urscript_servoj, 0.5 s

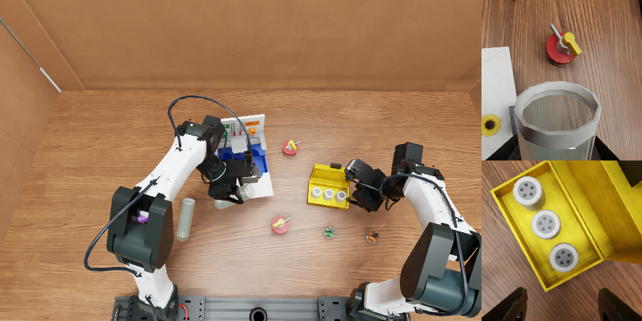R joints -16 92 58 -46 -23 -66, 309 -275 94, 25 32 -91, 78 -62 -1, 50. L joints -17 107 84 -74 37 76, 279 59 150, -27 -55 -79, -96 8 27, 39. Camera -18 47 923, 46 1 -89, 1 -100 -1
servoj([-0.2750, 1.5998, 1.0063, -0.8096, -0.3937, -1.1574]) # right
rq_move(119) # right
servoj([-0.3002, 1.8692, 1.4643, -1.2843, 0.6455, 1.3185]) # left
rq_move(151) # left

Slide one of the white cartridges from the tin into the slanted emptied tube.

rq_move(122) # right
servoj([-0.3182, 1.9032, 1.4829, -1.2658, 0.7349, 1.3171]) # left
rq_move(178) # left
